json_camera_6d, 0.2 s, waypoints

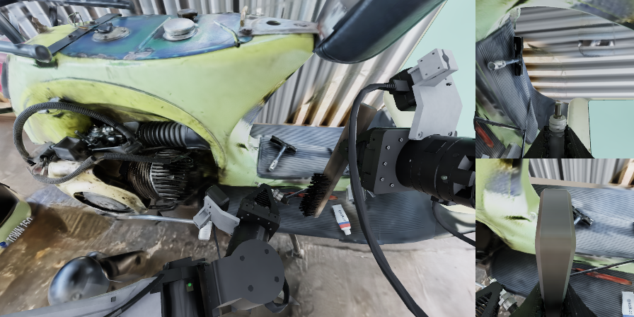R 165 -15 284, -25 -21 95, 97 -3 25, 11. L 53 64 379, 33 -64 70, 16 -69 -71, 11. Camera 553, 0 -61 -79
{"right": {"position": [0.165, -0.015, 0.284], "rotation": [0.019, -0.977, -0.212, 0.969, -0.034, 0.246], "gripper": 0.011}, "left": {"position": [0.053, 0.064, 0.379], "rotation": [-0.931, -0.345, 0.124, 0.162, -0.689, -0.706], "gripper": 0.011}}

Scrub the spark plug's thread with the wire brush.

{"right": {"position": [0.189, -0.004, 0.298], "rotation": [0.208, -0.962, -0.176, 0.978, 0.198, 0.070], "gripper": 0.000}, "left": {"position": [0.044, 0.069, 0.386], "rotation": [-0.915, -0.401, 0.052, 0.240, -0.641, -0.729], "gripper": 0.000}}
